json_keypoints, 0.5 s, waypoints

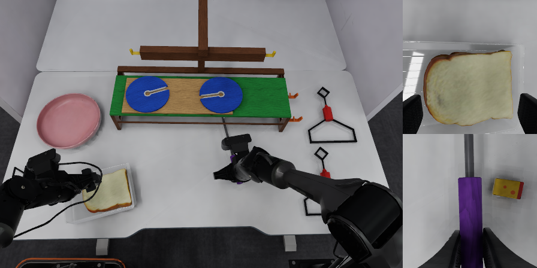R 292 -121 39, 24 5 -97, 19 -98 0, 18. L 230 301 130, 37 -20 -90, 24 -92 31, 80. Camera 13 6 849, 45 -2 -89, -1 -100 2
{"right": {"points": [262.7, -126.5, 155.2, 288.2, -102.1, 38.9, 295.2, -139.4, 38.9]}, "left": {"points": [185.0, 325.3, 238.9, 241.9, 254.8, 145.7, 217.9, 346.6, 115.0]}}

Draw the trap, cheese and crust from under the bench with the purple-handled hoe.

{"right": {"points": [335.0, -113.6, 154.9, 364.4, -98.0, 39.2, 367.9, -117.7, 39.1]}, "left": {"points": [185.0, 325.3, 238.7, 241.9, 254.6, 145.6, 217.9, 346.8, 114.8]}}
